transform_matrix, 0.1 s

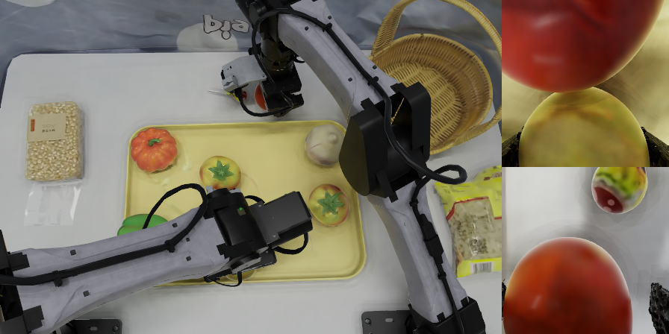R 444 -70 31, -2 -1 -100, 97 24 -2, 93. L 128 7 39, 0 0 -100, 24 -97 0, 66. Camera 55 -7 721, 32 -2 -95, -3 -100 1
right matrix: -0.237 0.971 -0.015 0.444 0.971 0.237 -0.009 -0.070 -0.005 -0.017 -1.000 0.031; gripper: 0.093
left matrix: 0.971 0.237 -0.003 0.128 0.237 -0.971 0.004 0.007 -0.002 -0.005 -1.000 0.039; gripper: 0.066

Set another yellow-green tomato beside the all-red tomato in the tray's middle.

right matrix: -0.237 0.971 0.041 0.444 0.971 0.236 0.023 -0.072 0.012 0.045 -0.999 0.073; gripper: 0.094
left gripper: 0.060
